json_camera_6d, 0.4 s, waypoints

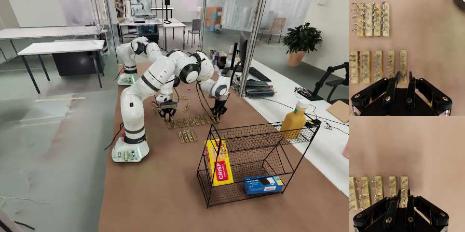R 336 11 1485, -3 82 57, 98 -8 17, 22. L -53 31 1436, 1 90 44, -98 9 -16, 34. Camera 865, 0 -82 -57
{"right": {"position": [0.336, 0.011, 1.485], "rotation": [-0.180, -0.565, 0.805, 0.983, -0.077, 0.166], "gripper": 0.022}, "left": {"position": [-0.053, 0.031, 1.436], "rotation": [0.184, 0.427, -0.885, -0.983, 0.092, -0.160], "gripper": 0.034}}

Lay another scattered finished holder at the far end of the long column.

{"right": {"position": [0.343, 0.011, 1.487], "rotation": [-0.189, -0.553, 0.812, 0.982, -0.102, 0.159], "gripper": 0.004}, "left": {"position": [-0.048, 0.043, 1.437], "rotation": [0.189, 0.411, -0.892, -0.982, 0.104, -0.159], "gripper": 0.034}}
